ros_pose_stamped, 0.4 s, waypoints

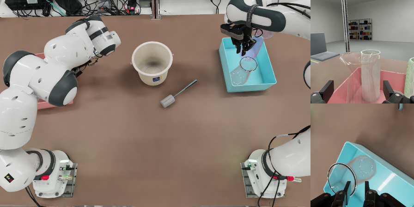R 534 -432 215, -34 -21 -92, 75 53 -39, 26. L 442 502 190, -50 86 -13, 87 50 -2, 86. Camera -62 -14 1057, 35 2 -94, 0 -100 -2
right_pose: {position: {x: 0.5335, y: -0.4318, z: 0.2148}, orientation: {x: -0.455, y: -0.867, z: 0.173, w: 0.103}}
right_gripper: {position: 0.0261}
left_pose: {position: {x: 0.4419, y: 0.5024, z: 0.1903}, orientation: {x: -0.380, y: -0.649, z: -0.324, w: 0.574}}
left_gripper: {position: 0.0859}

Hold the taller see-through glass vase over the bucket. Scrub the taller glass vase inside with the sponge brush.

right_pose: {position: {x: 0.5063, y: -0.3411, z: 0.1945}, orientation: {x: -0.450, y: -0.866, z: 0.010, w: 0.216}}
left_pose: {position: {x: 0.4230, y: 0.5362, z: 0.1867}, orientation: {x: -0.379, y: -0.651, z: -0.330, w: 0.569}}
left_gripper: {position: 0.0858}
